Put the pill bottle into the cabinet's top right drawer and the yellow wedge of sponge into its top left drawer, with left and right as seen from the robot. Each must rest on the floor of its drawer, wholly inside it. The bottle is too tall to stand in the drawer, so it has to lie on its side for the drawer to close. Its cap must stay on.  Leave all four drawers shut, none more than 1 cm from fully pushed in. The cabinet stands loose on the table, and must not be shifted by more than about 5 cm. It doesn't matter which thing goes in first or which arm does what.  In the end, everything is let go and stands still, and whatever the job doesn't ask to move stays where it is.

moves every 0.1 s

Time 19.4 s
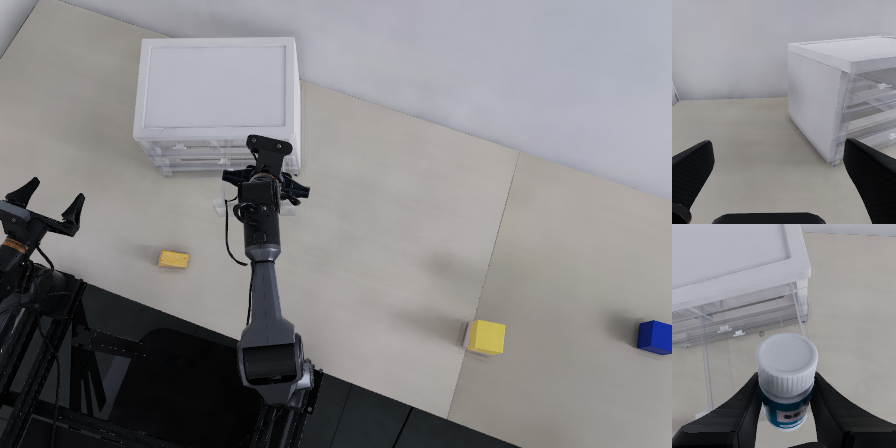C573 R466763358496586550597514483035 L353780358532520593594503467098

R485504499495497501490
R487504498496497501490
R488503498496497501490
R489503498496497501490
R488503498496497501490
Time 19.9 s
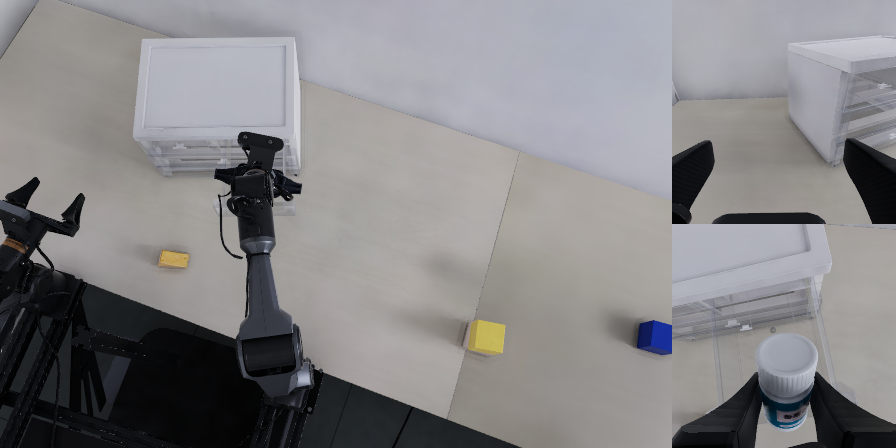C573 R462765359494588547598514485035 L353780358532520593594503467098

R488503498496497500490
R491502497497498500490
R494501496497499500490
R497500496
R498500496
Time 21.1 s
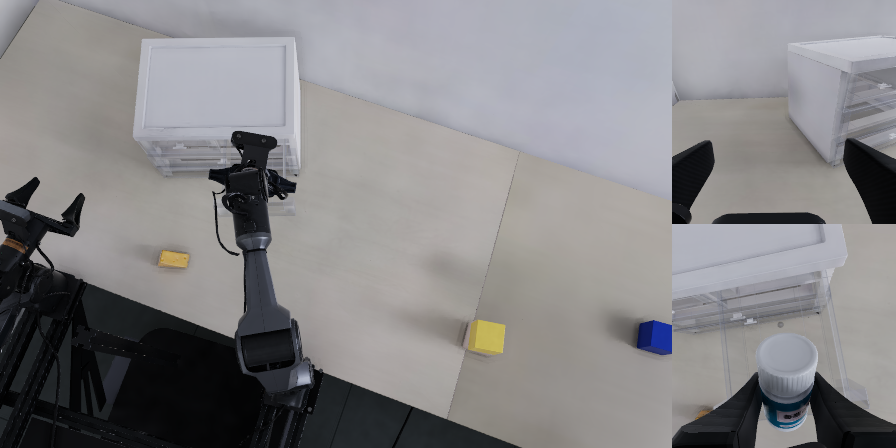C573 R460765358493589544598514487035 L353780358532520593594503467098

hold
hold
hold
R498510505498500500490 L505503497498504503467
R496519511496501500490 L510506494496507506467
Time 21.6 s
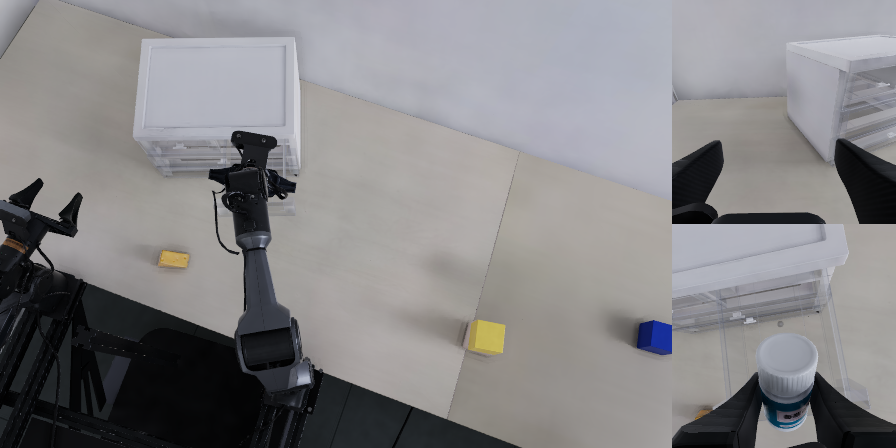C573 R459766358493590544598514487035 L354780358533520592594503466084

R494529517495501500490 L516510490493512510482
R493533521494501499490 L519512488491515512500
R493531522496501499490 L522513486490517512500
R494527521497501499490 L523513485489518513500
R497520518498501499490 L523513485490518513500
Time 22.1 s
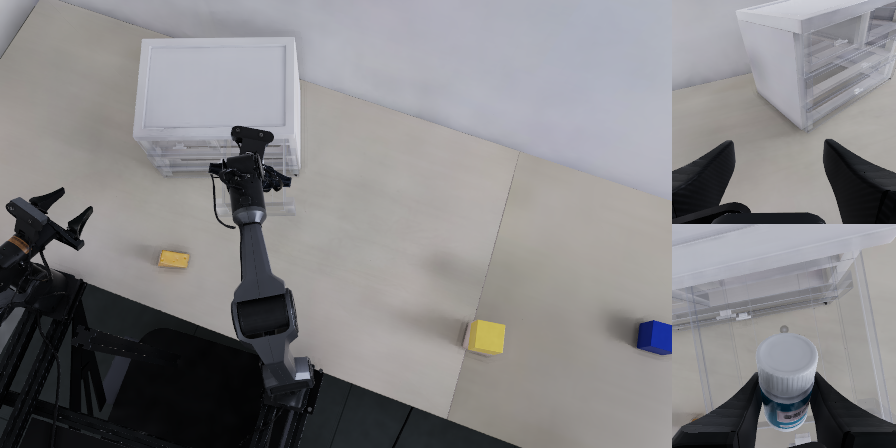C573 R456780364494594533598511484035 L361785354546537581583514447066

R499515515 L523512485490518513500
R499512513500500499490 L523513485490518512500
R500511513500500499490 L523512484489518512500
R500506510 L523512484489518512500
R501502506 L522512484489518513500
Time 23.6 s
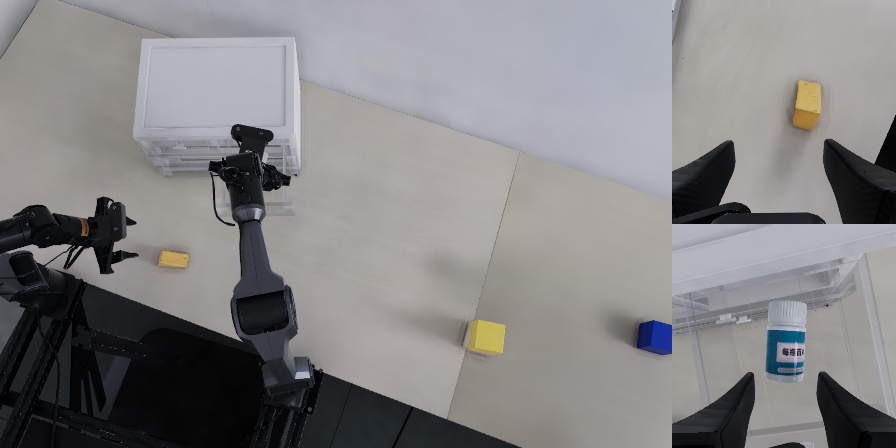C573 R456781366495594534598512483047 L388803336544589514513509401066

R505461477510500501500 L515510487492512510500
R506469472512500500460 L512508488493510509500
R508477465513500500460 L511507489494509508500
R509482465514500499467 L509505490495508506500
R510490465515500499487 L506503493496505504500
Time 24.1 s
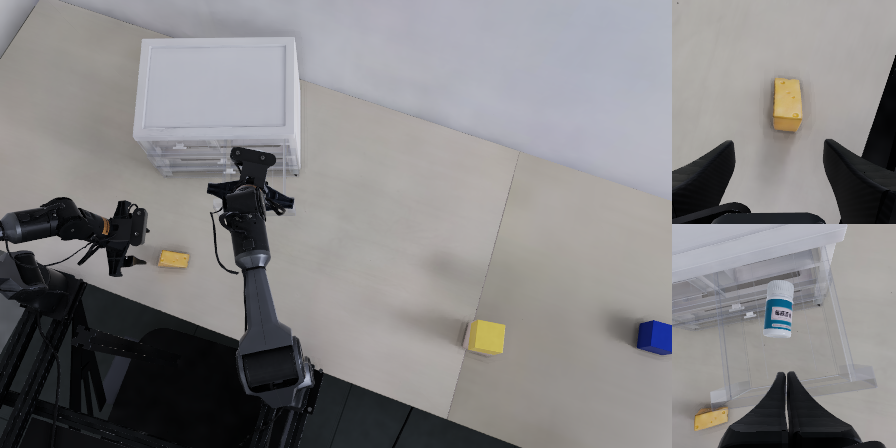C573 R459768351494587549598515485000 L393807333533594501498502400066

R510498464516500499500 L503501495497503502500
R510504463517499500500 L502500496
R512513468517499497500 L501500496
R514520474516499495500 L501500496
R514522479515500494500 L501500497
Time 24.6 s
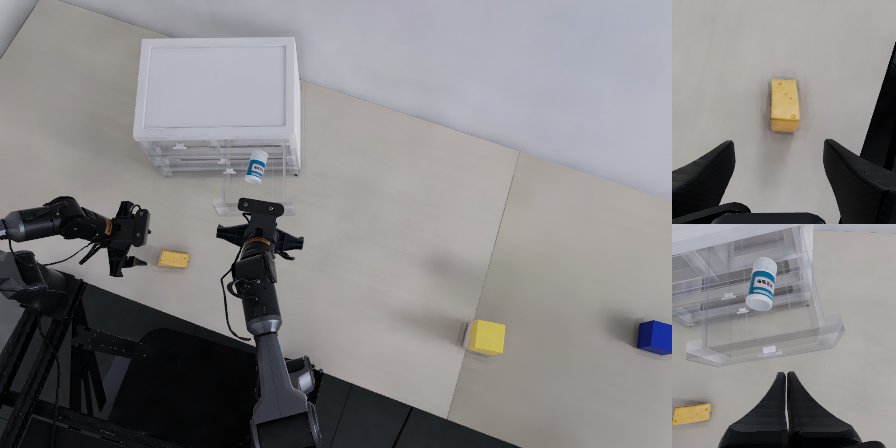C573 R463772337495577564598516489000 L393807332533595500497501400066

R510514488511500496500 L501500497
R506513497509498494500 L501500496
R503514503508496493500 L501500497
R502516504507495492500 L501500497
R501514504507496493500 L501500497
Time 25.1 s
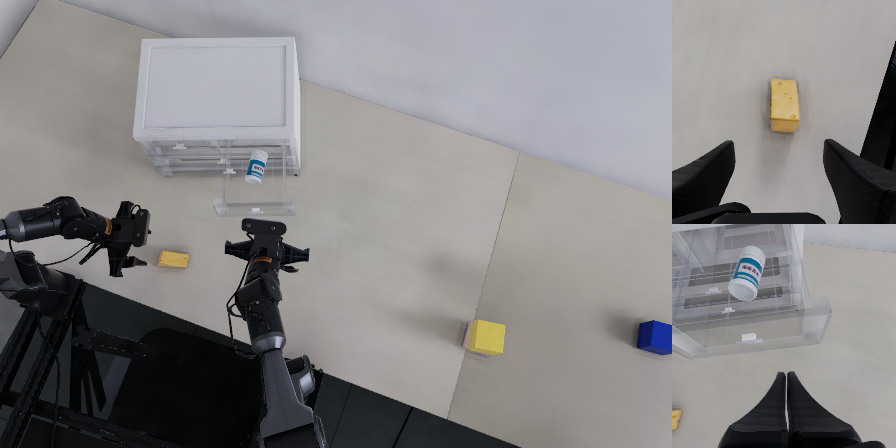C573 R467780334500570572599508492000 L393807332533595500496501400066

R500511504505497495500 L501500497
R498509504504496496500 L501500497
R496509504502496496500 L501500497
R495510504501495496500 L500500498
R495511504501496497500
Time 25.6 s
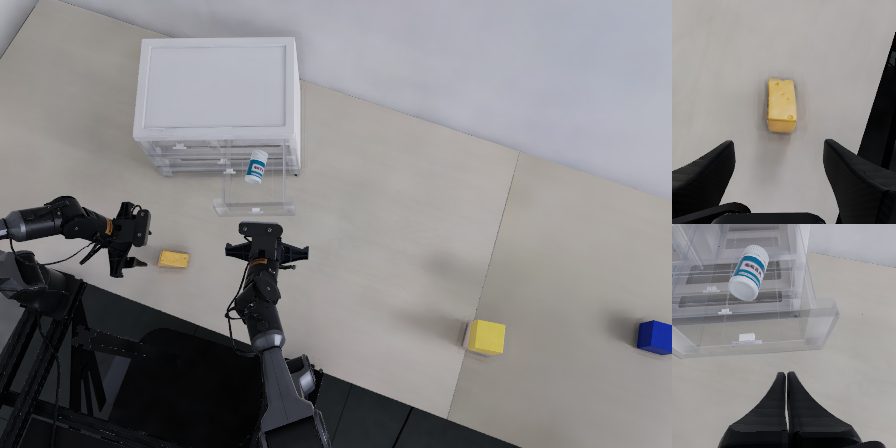C573 R467783336502566575600502496000 L393807332532595498496500400066

R495511504501496496500
R496509503500496497500
R497506501500497498500
R497505500500497499500
R498505499
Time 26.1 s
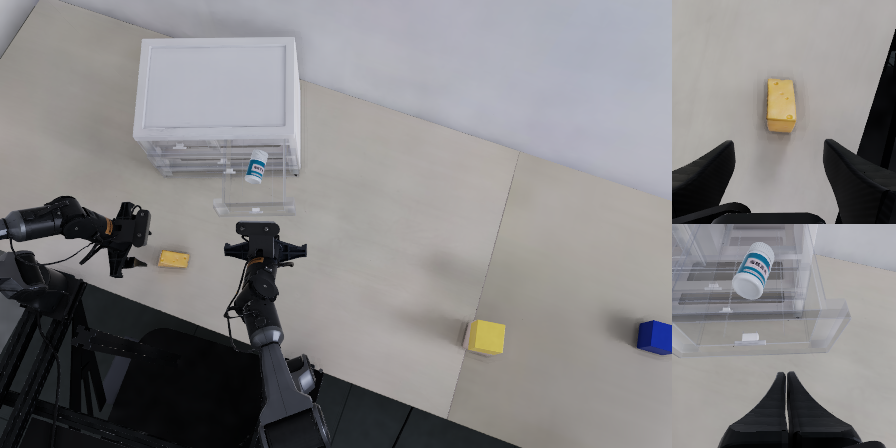C573 R466785337502565576600500498000 L393807332532595498496499400066

R498504499
R499504499
R499504499
R499504499
R499504499
R499504499
R499504499
R499504499
R499504499
R499503499
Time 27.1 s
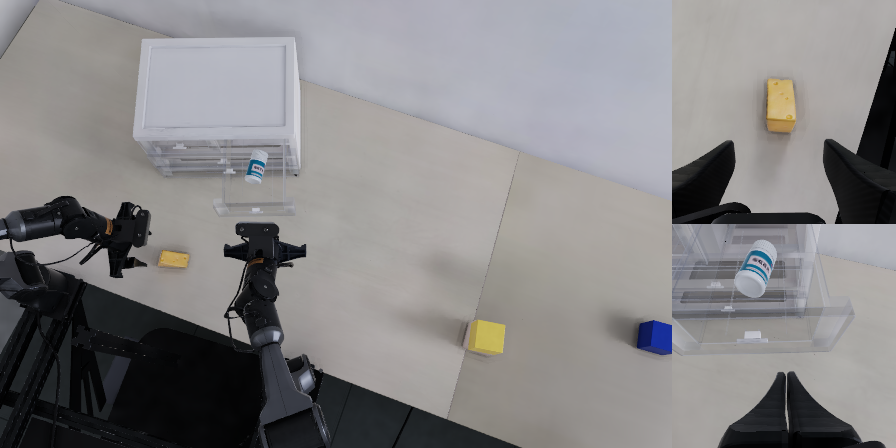C573 R465785337501565576600500499000 L393807332532595498496499400066

R500502500
hold
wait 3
R501501511 L505510499
R501501521 L509520499
R500498534 L513529499500501499500
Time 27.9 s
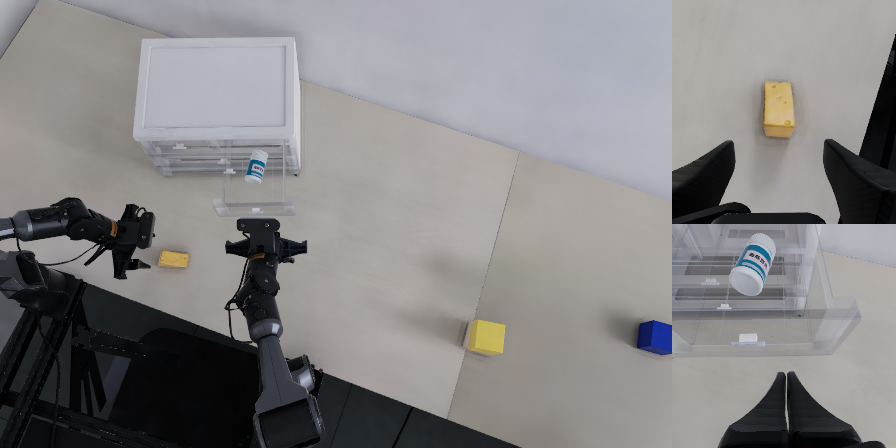C573 R466788340501567574600499499000 L395811331532595497495499400066

R499494542 L514535500501501498500
R498494536 L511529500
R499494536 L509525501
R499495540 L508523501
R499494535 L505520501501500499500
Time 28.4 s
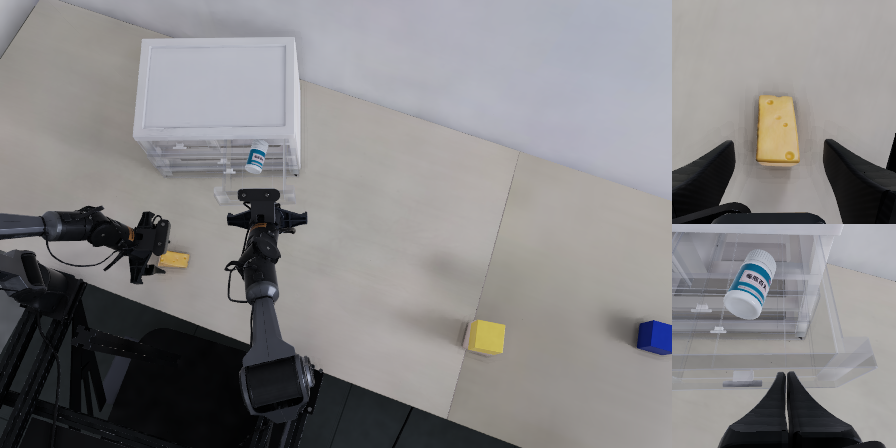C573 R465788356501567574600498500000 L400822330533594497494499400066

R499494537 L503516501
R499494540 L501513501
R499494535 L500510501
R499494536 L498507501
R499494540 L497505500
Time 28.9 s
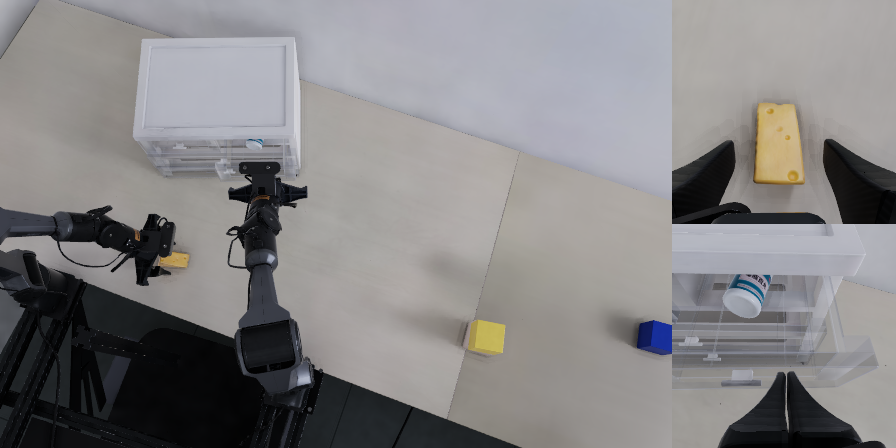C573 R465788370501567574600498501000 L402825331534594497494499400066

R499494535 L496504500
R499495532 L495503500501499501460
R499495530 L495503501500499501460
R500495526 L495503501500500501460
R500495521 L495503501501500501468
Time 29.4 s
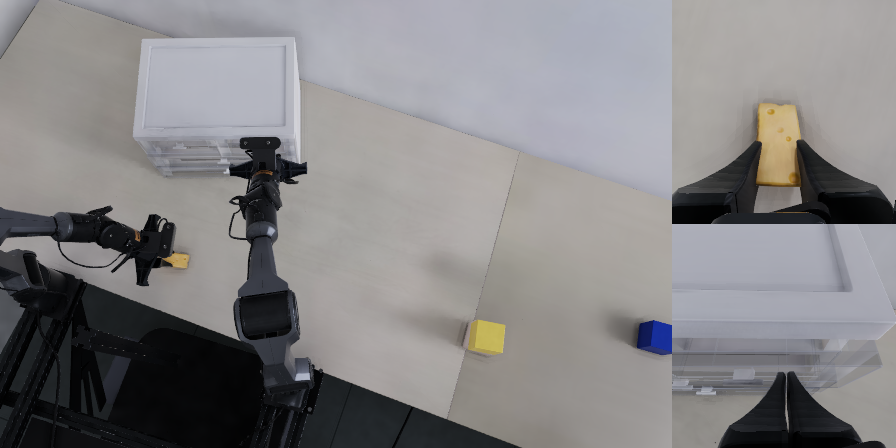C573 R465789383500567575600498501000 L402825330534594497493499400024

R500495517 L496503501501499501476
R501495516 L495503501500499501476
R501495510 L495491501500499501476
R501495505 L495480501
R500495503 L495466503
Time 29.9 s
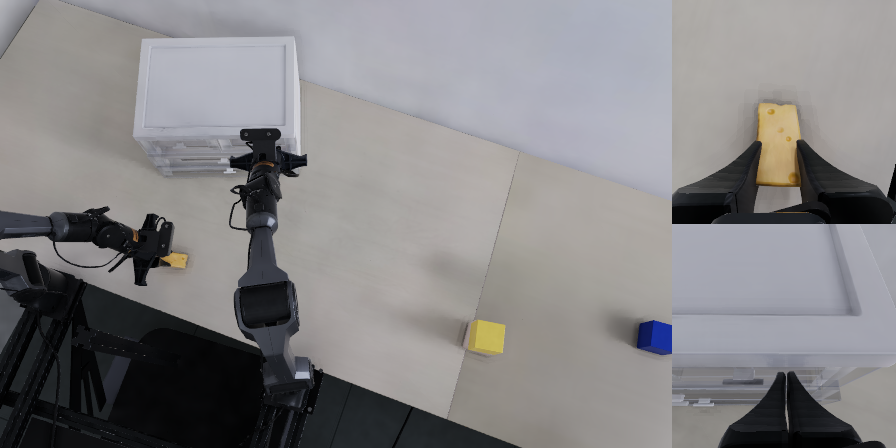C573 R465789387500567574600498501000 L402822330534594496494498400024

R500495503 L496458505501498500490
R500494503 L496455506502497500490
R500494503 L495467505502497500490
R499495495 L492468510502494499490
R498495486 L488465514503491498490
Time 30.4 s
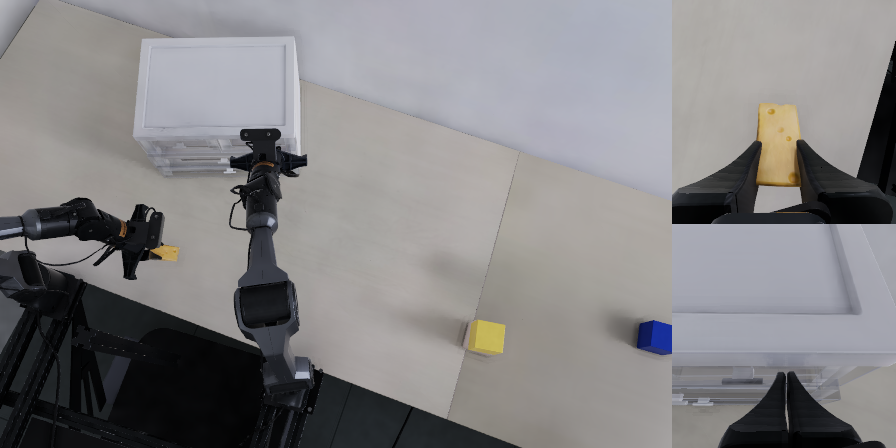C573 R465790386501568574600498501000 L400807331534594498496499400024

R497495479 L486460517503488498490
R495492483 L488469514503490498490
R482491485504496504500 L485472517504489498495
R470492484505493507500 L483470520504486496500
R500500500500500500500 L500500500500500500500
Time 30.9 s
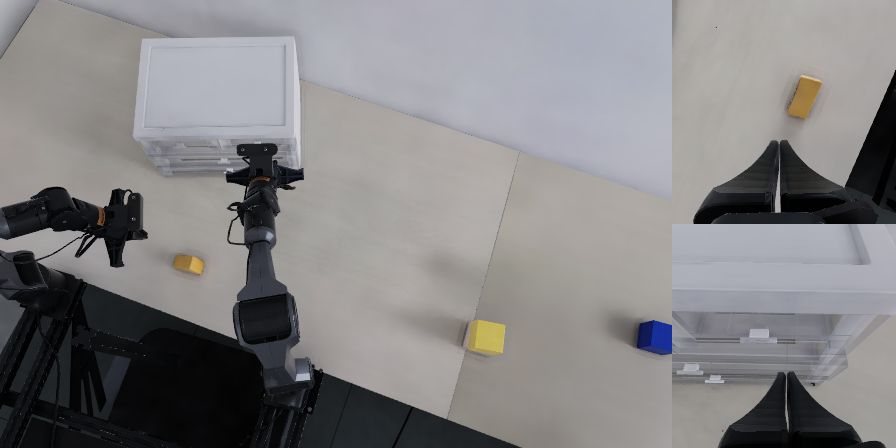C573 R462791379497567574600500503000 L396795336537593506510502401000

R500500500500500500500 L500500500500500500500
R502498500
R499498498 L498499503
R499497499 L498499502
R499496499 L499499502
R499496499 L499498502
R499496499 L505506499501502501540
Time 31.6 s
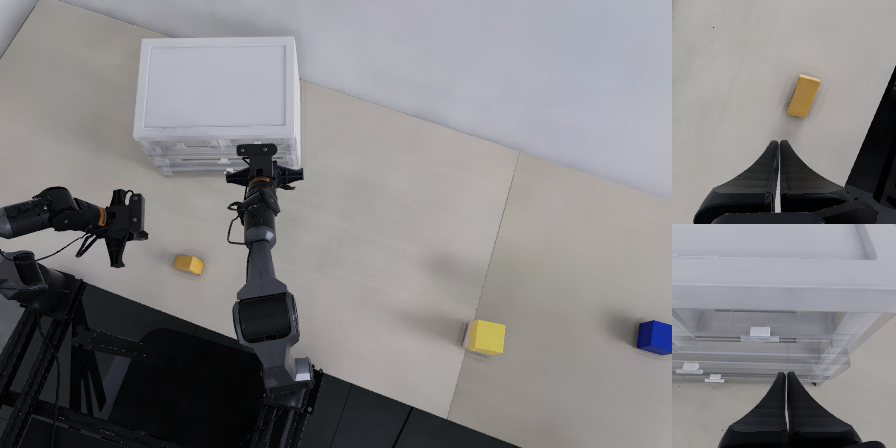C573 R462791379498568573600500503000 L396796336536593504508502400005

R499496499 L512513495500506503540
R499496499 L521522492500511506540
R499496499 L528526491501514506535
R499496499 L525521493502513504521
R499496499 L525523493502512504507
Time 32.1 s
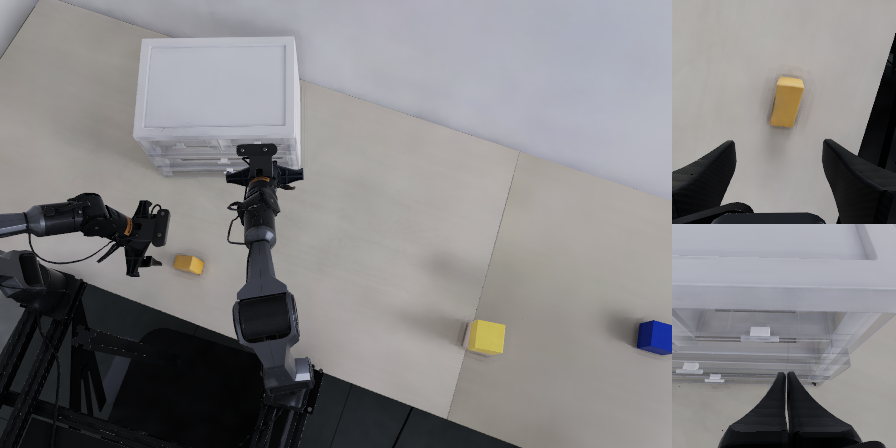C573 R462791379498568573600500503000 L404805331527596497492499400065

R499496499 L526526493502513504500
R499497499 L522522495502510503500
R499497499 L518525498502507501500
L515529499501504500500
L514534500
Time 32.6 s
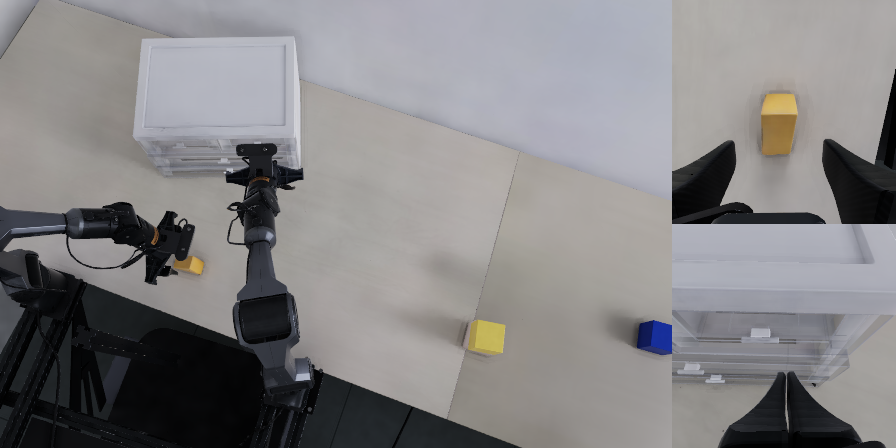C573 R462791379498567574600500503000 L411817328521598494481499402065

L513536500
L510532500
L506527500
L502516500
L500508500
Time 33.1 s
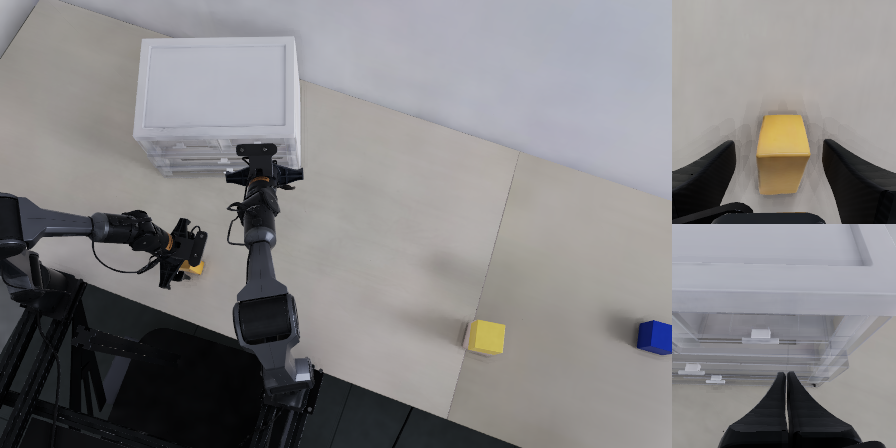C573 R462790379498567574600500503000 L415827328522597494480499402065

L498504500501500499460
L498503500501500499460
L497502500501499500460
L498502501501499500468
L497502501501499500477
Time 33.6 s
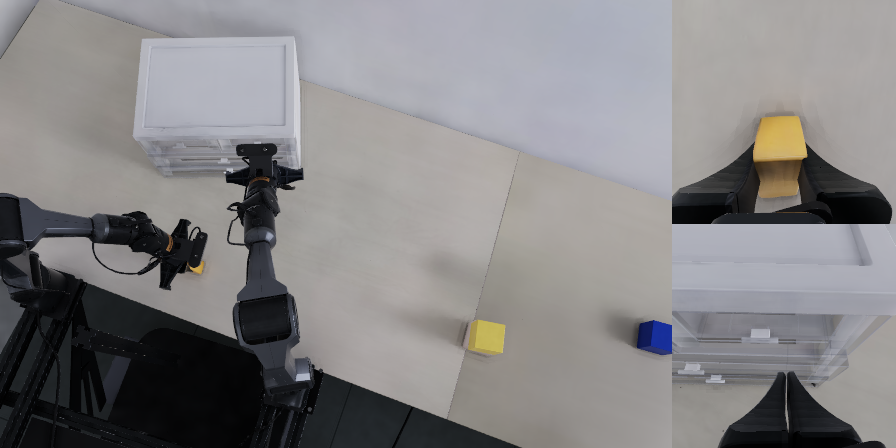C573 R462790379498567574600500503000 L415827328523597495480499402023

L497502501501500500477
L497502501501500500477
L497502501
L497502502
L497502502
L498501501
L498486501
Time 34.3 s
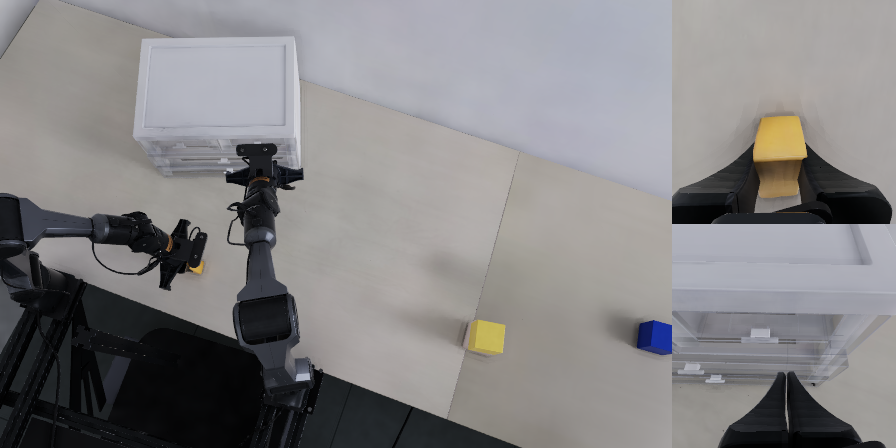C573 R462790379498567574600500503000 L415827328523597495480499402023

L498471501
L499472501
L498467505501498500490
L497462509501497499490
L495455512501496498490
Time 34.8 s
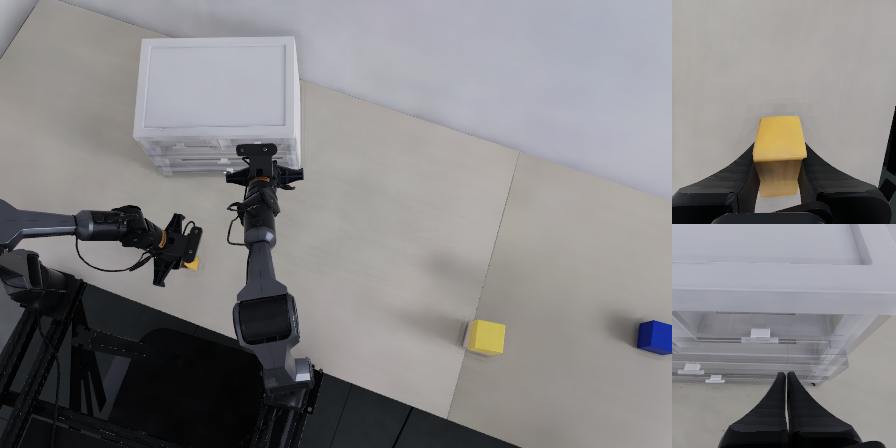C573 R462790379498567574600500503000 L414815328523597495481499402023

L495464511501496499490
L489470517502493498490
L484471524502489497490
L480469529503487496490
L483476522502490497490
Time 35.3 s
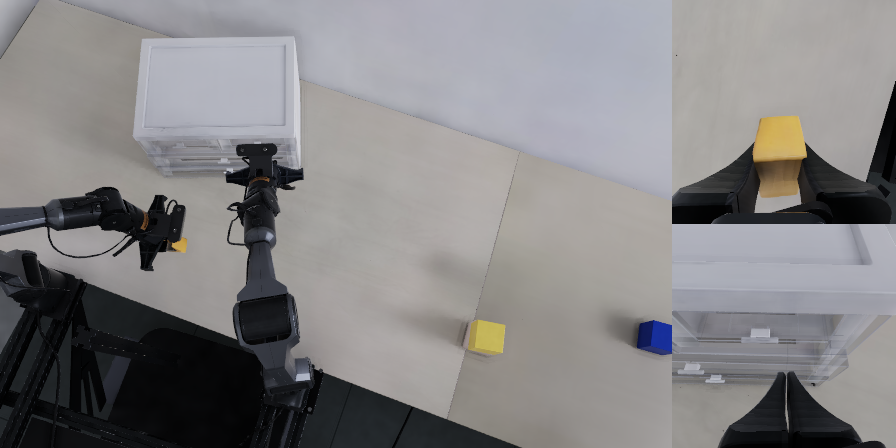C573 R462790379498567574600500503000 L409803335527596499492501400023

R490501499500498502540 L479480522502489497490
R481503497501495504540 L474481525503487496490
R473504496501493505540 L469480527503484495490
R465502496503492506520 L468481525503484495490
R458500496505491508506 L469481523503484496490
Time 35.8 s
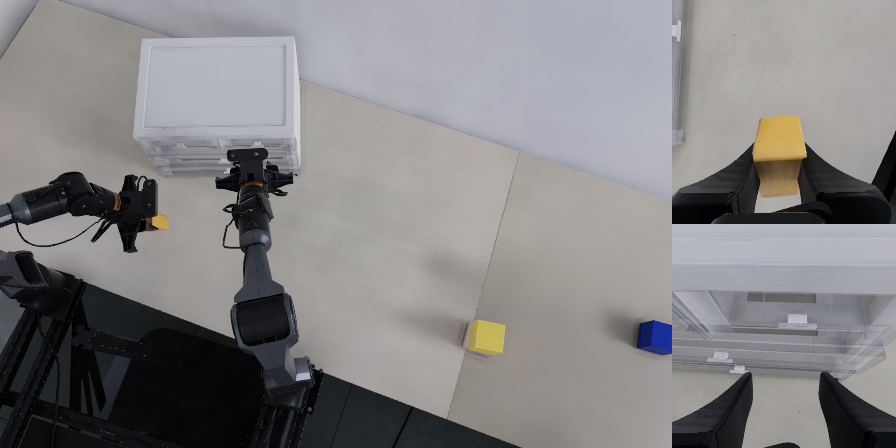C573 R455793377491568573600505508051 L401795344532594507509504400023

R455499495507490509500 L469482521503484496490
R468498498506493507500 L477488514503488498490
R468496498507495507500 L478486513503487498490
R464494497509495507500 L476482515503485497490
R464494497509496507500 L476481515503484497490
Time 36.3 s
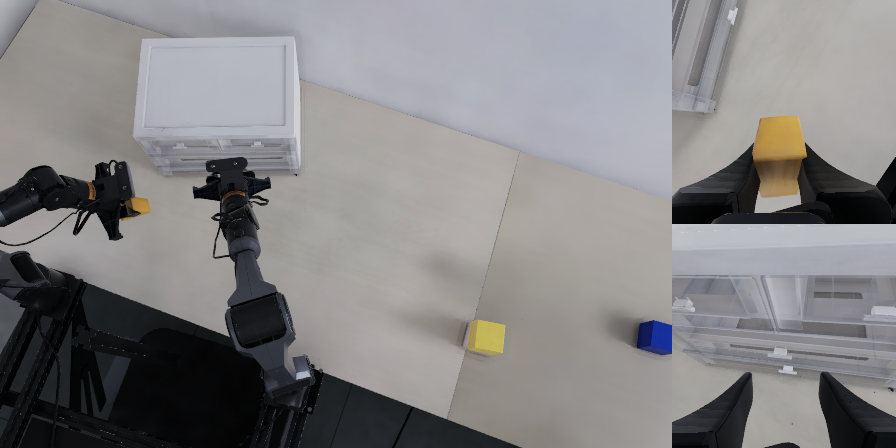C573 R438793373475561575597515520051 L391788351535592518530507405023

R463492499512499504500 L476475516504482496490
R466491503515503502500 L476469517505479495490
R479494504512504500500 L483474513504484495490
R484496507512508497500 L486469514504483495490
R485495508512510495500 L487465514504482494490
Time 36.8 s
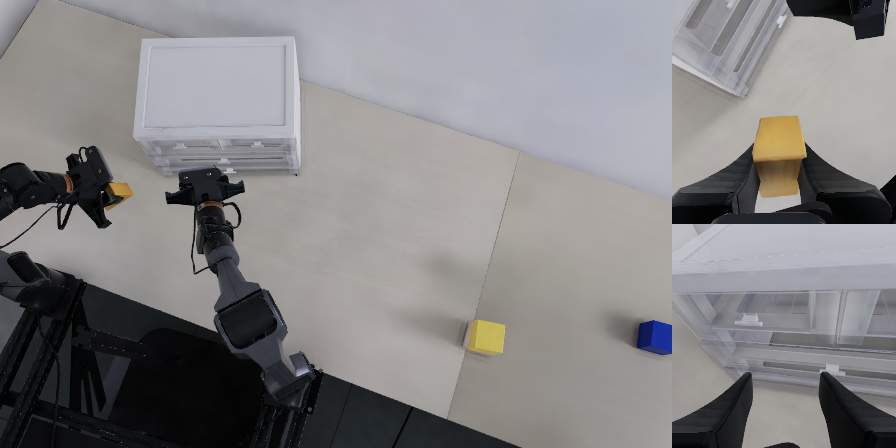C573 R425790373472548583596517522051 L385780355535590528548508413023

R489496508510509494500 L489469512504484495490
R489494508509510494500 L490471511504485495490
R489493509509510493500 L490473509503486495490
R490493509508511493500 L490474508503486495490
R491495507507509494500 L491476508503488495490
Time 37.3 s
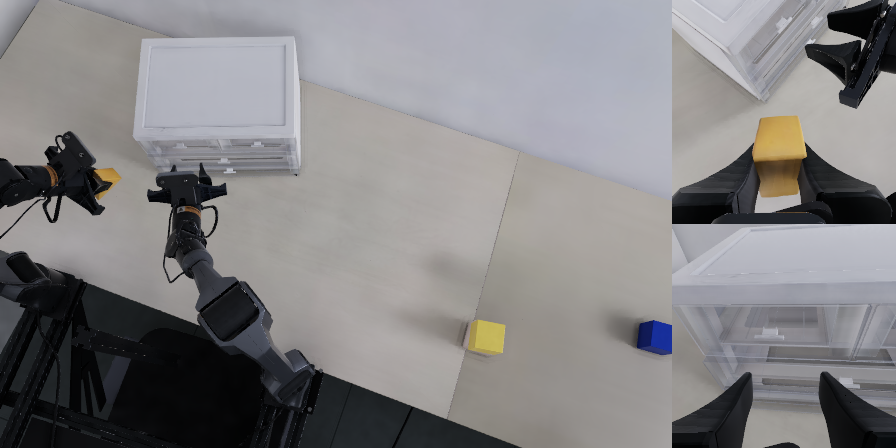C573 R419788374486540591599508512051 L382769359534586537565507424023

R495496506505507495500 L493482506503491497490
R495497505504506496500 L494484505503492497490
R495497504504505496500 L494485505503493497490
R495497504504505496500 L494485504503494497490
R494498503504505496500 L494485504503494497490
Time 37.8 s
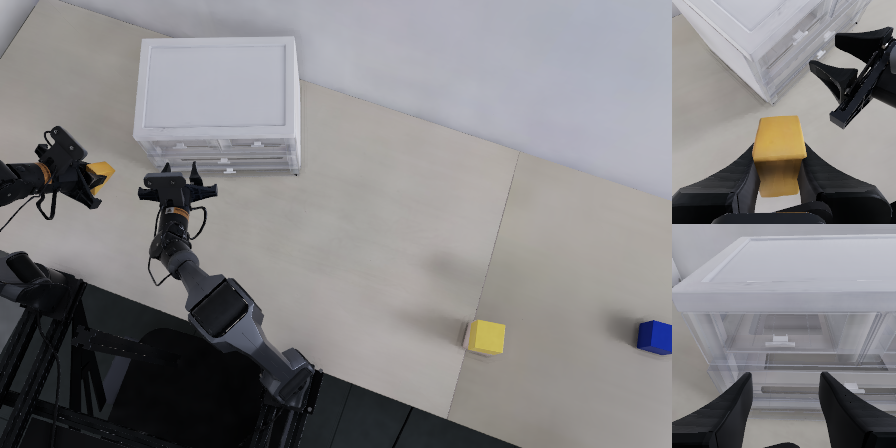C573 R415787375494535593600503505051 L380764360533585542572506431023

R494498503503505496500 L494485504503494497490
R494497503503505496500 L494485504503494497490
R497498503503504497500 L496488503503495498490
R499499503502503498500 L496491503503497498490
R501500503502502498500 L497493502502498499490
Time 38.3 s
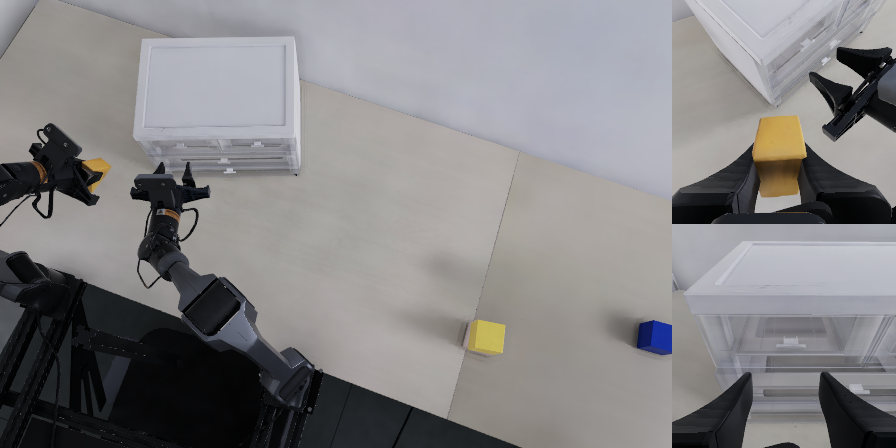C573 R412786375498534594600501502051 L379762361532584544576505435023

R501500503 L497493502502498499490
R502499503 L497494503502498499490
R502499503 L498494503502498499490
R502499503 L498494503502499499490
R501499503 L498494503502499499490
R502499503 L497494503502499499490
R502499503 L498494502502498499490
R502500503 L498494502
R501499503 L498494502
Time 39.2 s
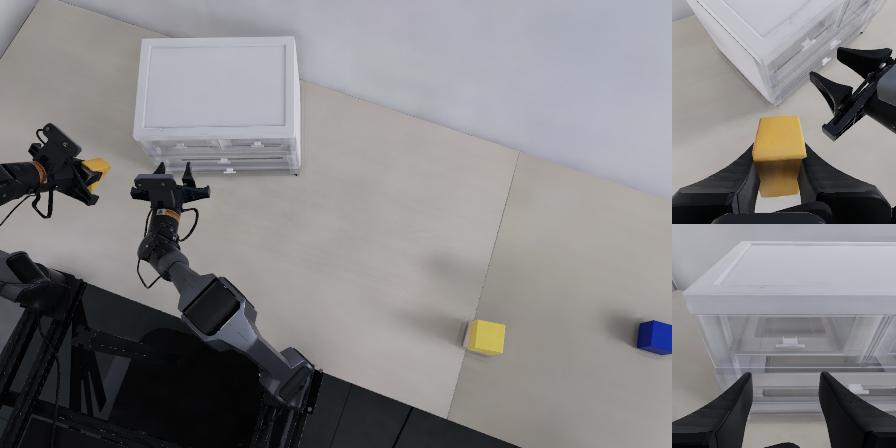C573 R412786375499534594600500501051 L379762361532584544576505435023

R501499503 L498494503
R503499515 L498494503
R505499526501500498500 L498494503
R505499529 L497494503
R504501528 L497494503
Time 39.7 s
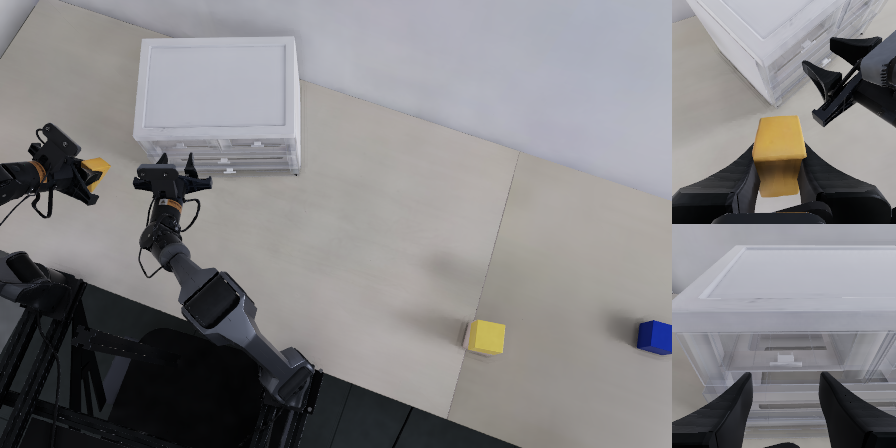C573 R414786381500533594600501500051 L379761361532584544576505435023

R501501524 L498495502
R499502521 L498496502
R499502514 L497496502
R500502509 L498496502
R500502505501499499460 L498496502
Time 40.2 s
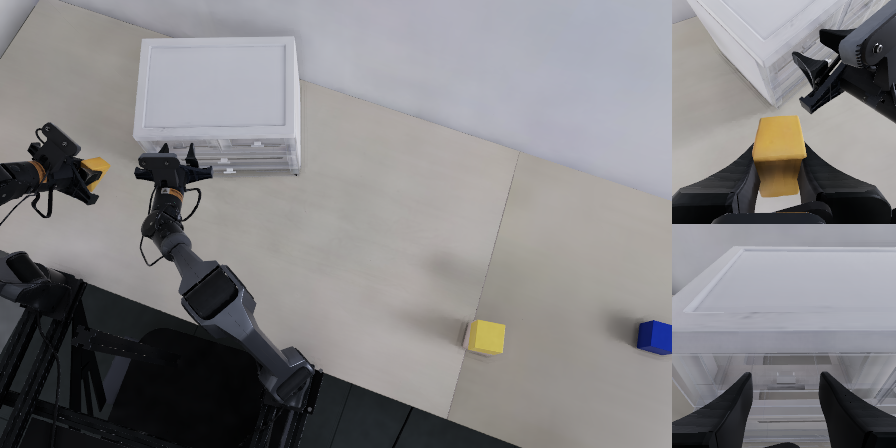C573 R413786386499533594600500501043 L379761361532584545576505435023

R500501505501499499460 L498496502
R500501504501499499464 L498496501
R500502504500499499472 L498496502
R501502504500500499472 L498497501
R500502504500499498472 L498497501
R500501504 L498497501
R500502504 L498497501
R500502504 L498497501
R500502504 L498497501
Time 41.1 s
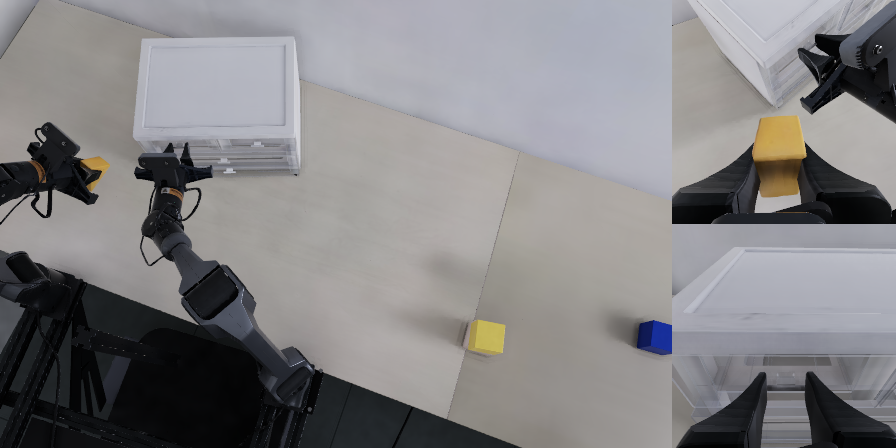C573 R413786386499533594600500501029 L379761361532583545576506436023

R500502493 L499498501
R500502482
R500502468
R501502459
R501501465
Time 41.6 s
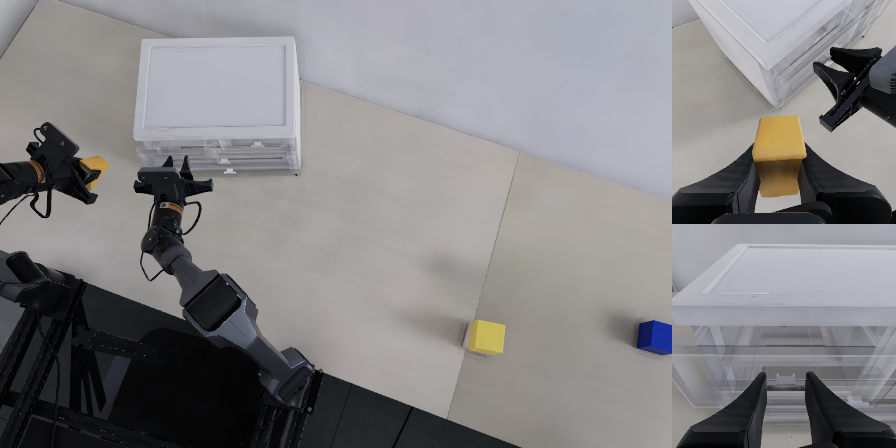C573 R414786378499533594600500502029 L379760361532583546576506436023

R501501464
R501501461
R501500465
R501500464 L509496502500503500490
R501500461 L519493504500505500490
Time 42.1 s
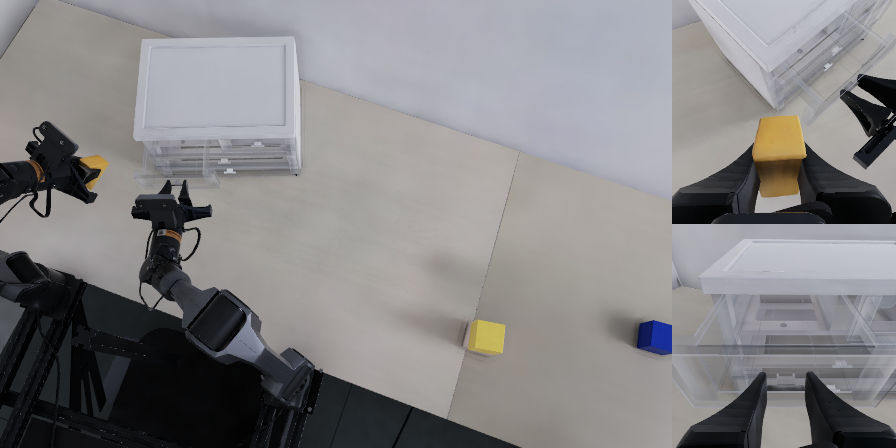C573 R414786362498533594600500502029 L379759362533582547576506436023

R501499465 L520494505499505500490
R501499471 L529496505498507501490
R500498476 L537497505497509502490
R500498479 L540497504497510502490
R501498486 L542503503496510503490
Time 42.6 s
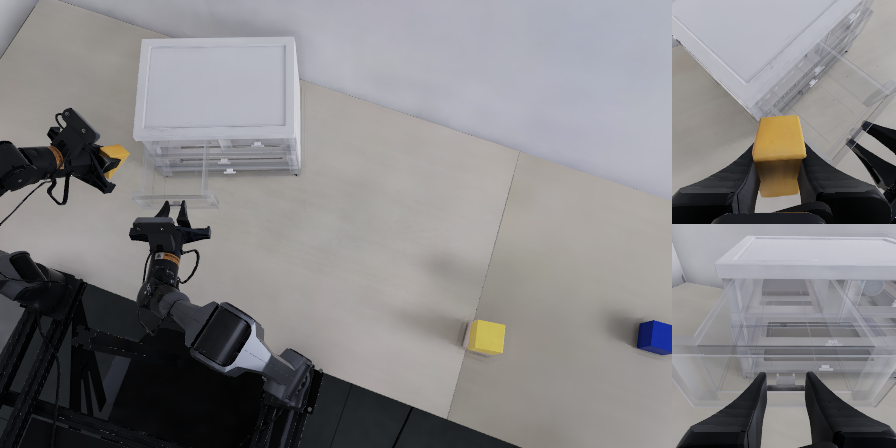C573 R414786352499533594600500501029 L390755365536582544572506431023

R501498492 L544507502496510503490
R501498496 L542509502495510504490
R501497498502500499524 L539514502495509505490
R501497498502500499524 L534517501495508505490
R501498498502500499519 L529519499495506505490
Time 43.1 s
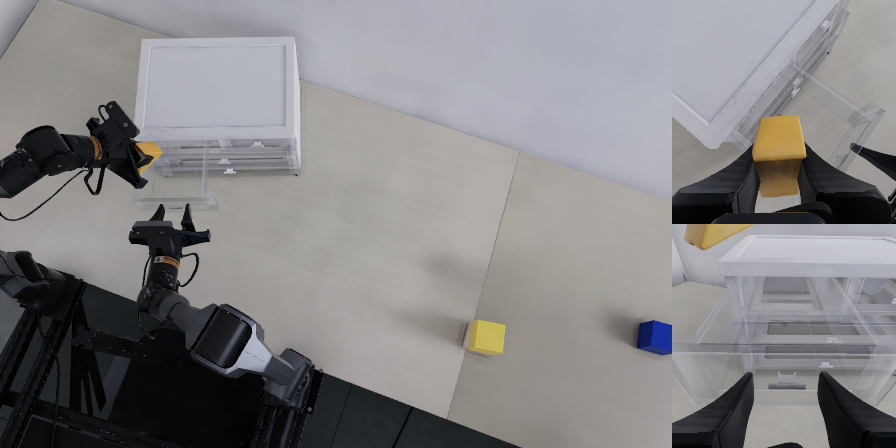C573 R414786350498533594600500502049 L405758368536586537564506423023

R502497499 L524518499495505504490
R502497500 L519514498496505503490
R502496500 L515513497496504503490
R502496500 L513512497496504503490
R502496500 L511512497497503503490
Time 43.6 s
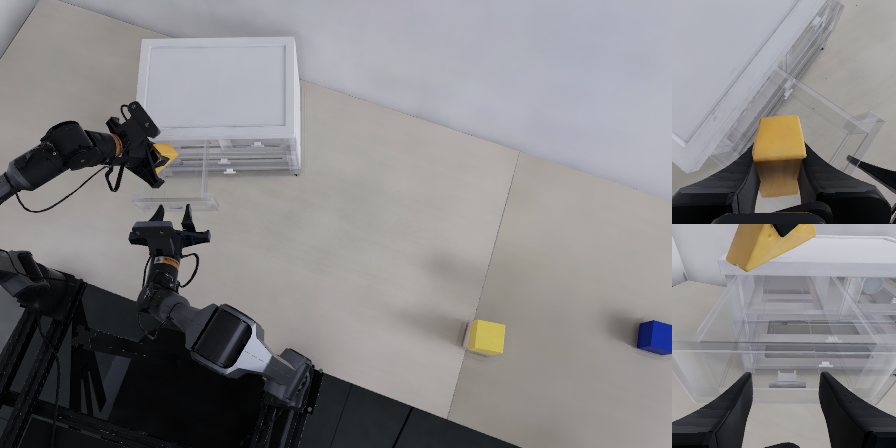C573 R414786350498534594600500502051 L412762369534588533561506421023

R502496500 L510512496497503503490
R502496500 L510512496497503503490
R502497500 L510512497497503503490
R501498500 L509511497497503503490
L507509496497502502490
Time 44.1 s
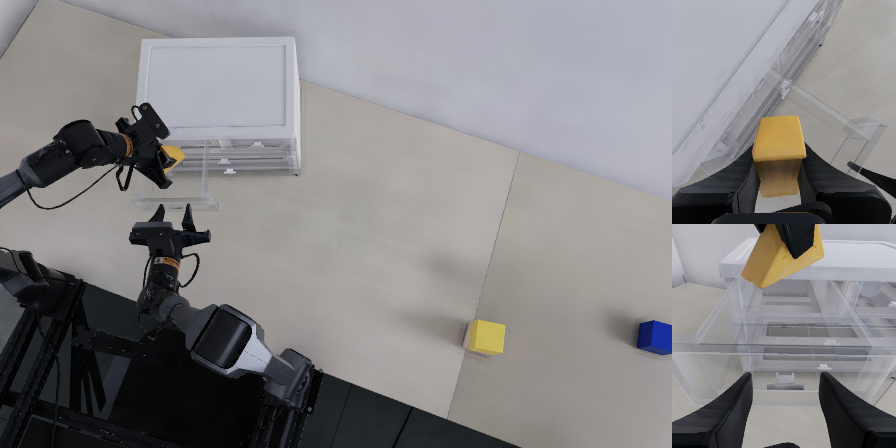C573 R414786350499532595600499502051 L415765370532590531560506420023

L505507496498502502490
L503506495498502501490
L503506495498502501490
L503506496498502501490
L503506496498502501490
L503506496498502501490
L503506496498502501490
L503506496498502501490
L503506496498502501490
L502505496
L501504497
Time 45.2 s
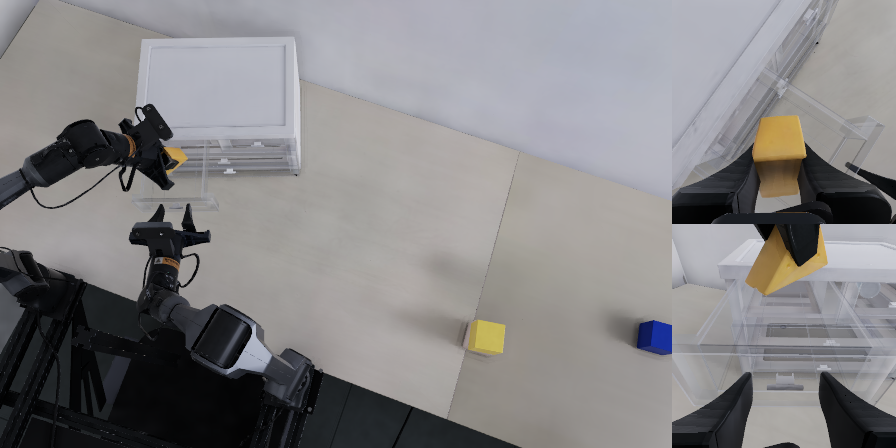C573 R414785350499532595600499502051 L416766369532590529559505419023

L501503498
L500503498
L500502498
L500502498
L500502499
L500503499
L500502499
L500502499
L500502499
L500502499
L500502499
L499514499498500503490
L499526499496500505490
L499538499495500506490
L499544499495500506490
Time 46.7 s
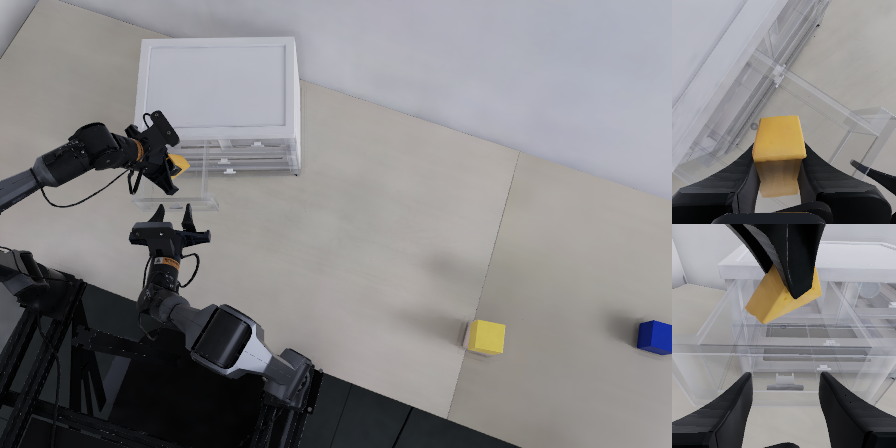C573 R414785350499532595600499502051 L415775368527593524558505418023

L500538501496500505490
L500529502497499503490
L500522502498499502490
L500519502498499502490
L500513502
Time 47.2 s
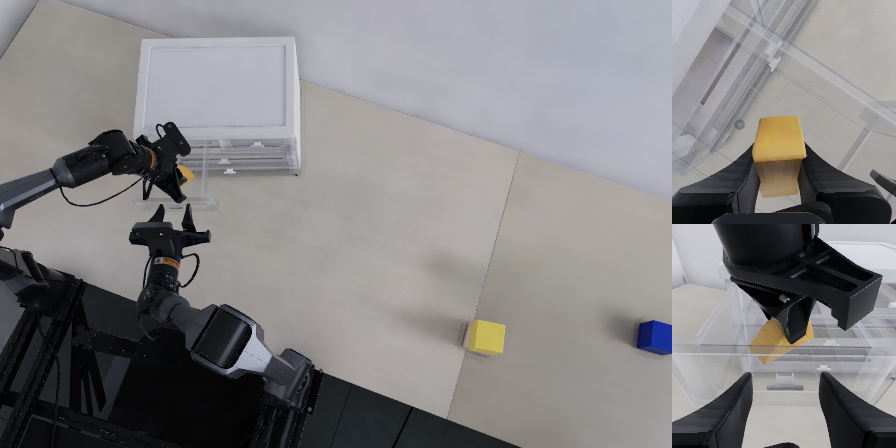C573 R414785350499532595600499502051 L415785368522596520557504418023

L500507503
L499502502500499499525
L499501502501499499525
L499501502501499499519
L499500503
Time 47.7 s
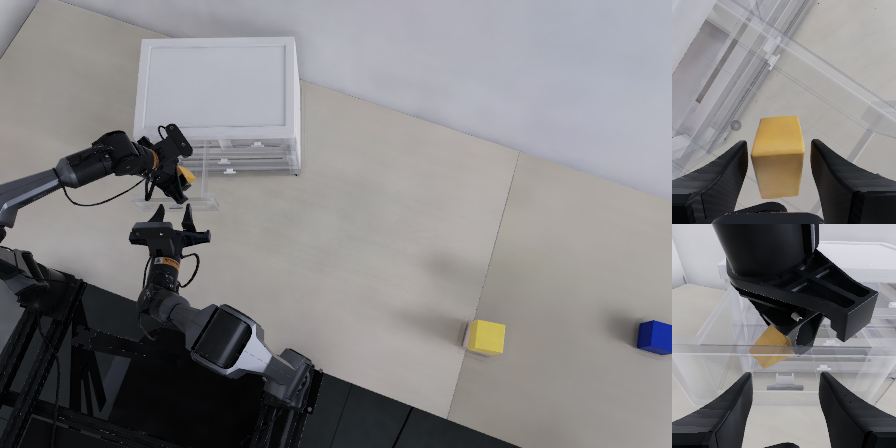C573 R414785350499532595600499502051 L416787367521596519557504418047

L499500503
L499500503
L499499503
L499485503503499497500
L499471503504499495500
L497458504506499492500
L494450503507499491500
L492448503508498491500
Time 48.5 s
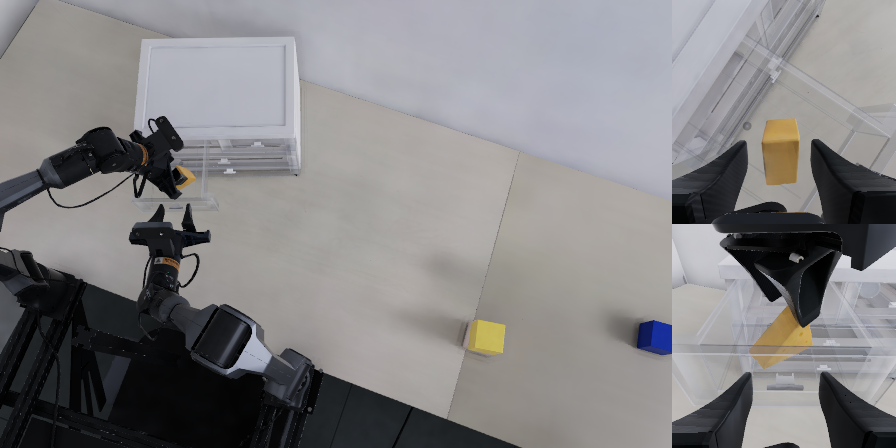C573 R414785350499532595600499502051 L416776368528593524558504418047

L493464502506498494500
L483470502505497495500
L472472501505495495500
L464469500506494494500
R500500507 L459473498506493494500
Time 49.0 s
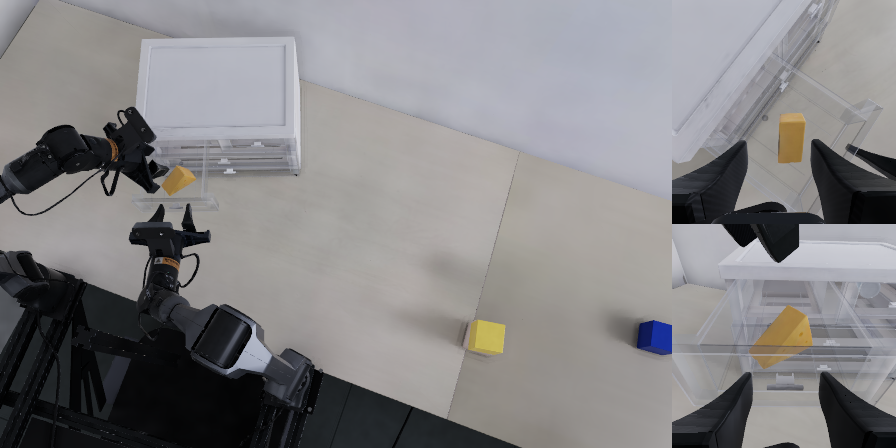C573 R414785350499532595600499502051 L408763367536588531561503421047

R500499513 L456478496506493495500
R499499518 L455481495505492495500
R498501515 L468487497504494497500
R497501520 L467494496504493498500
R497501526 L462499494504492499500
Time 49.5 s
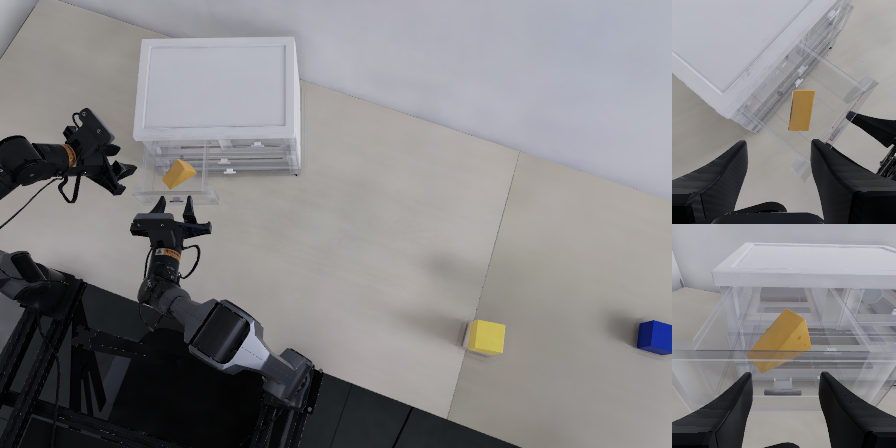C573 R415785356499531595600499501051 L394757364538584539567504426047

R497501533 L455500493504490498500
R497501539 L456504495503489499500
R497501543 L460509496502489501500
R497501533 L471509498501491501500
R496501534 L482506500501494501500
